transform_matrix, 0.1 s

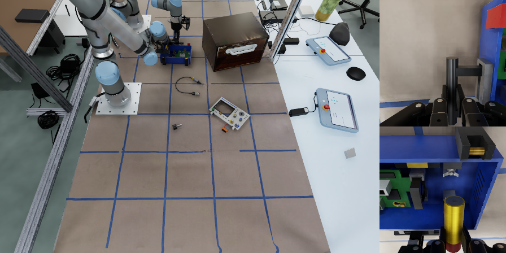R 280 23 90, 4 60 -80, -100 7 0, 22. L 350 106 47, -1 -1 -100, -6 -100 1, 14. Camera 436 -1136 1006, 0 49 -87, 100 -1 0
right matrix: -0.051 -0.998 0.041 0.280 -0.797 0.065 0.600 0.023 -0.602 -0.002 -0.799 0.090; gripper: 0.022
left matrix: 0.998 -0.064 -0.005 0.350 -0.064 -0.998 -0.007 0.106 -0.005 0.007 -1.000 0.047; gripper: 0.014

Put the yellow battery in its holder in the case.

right matrix: -0.052 -0.998 0.044 0.281 -0.796 0.068 0.601 0.022 -0.603 -0.004 -0.798 0.077; gripper: 0.000
left gripper: 0.000
